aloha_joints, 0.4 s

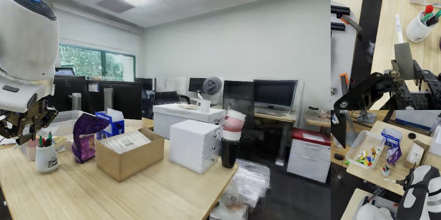R joints -17 -38 -20 -162 19 109 44, 263 -57 193, 4 55 -83, 99 7 9, 25. Camera 138 -597 360, 81 56 -19, 57 -82 3
[-0.303, -0.656, -0.349, -2.833, 0.325, 1.905, 0.772, 0.28]

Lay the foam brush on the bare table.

[-0.205, -0.142, -0.534, -2.597, 0.507, 1.799, 0.487, 0.00]
